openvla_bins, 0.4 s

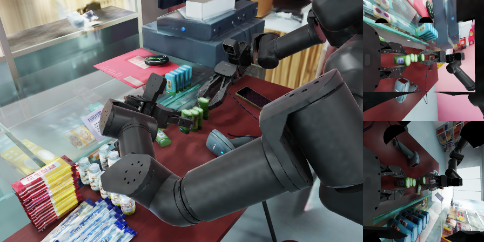R 85 -60 1169, -56 78 -27, -76 -36 53, 39. L 9 -8 1078, 56 8 83, 73 43 -53, 39. Camera 694, 0 -82 -57

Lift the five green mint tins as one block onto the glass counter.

123 140 129 120 123 134 68 134 131 148 139 133 108 67
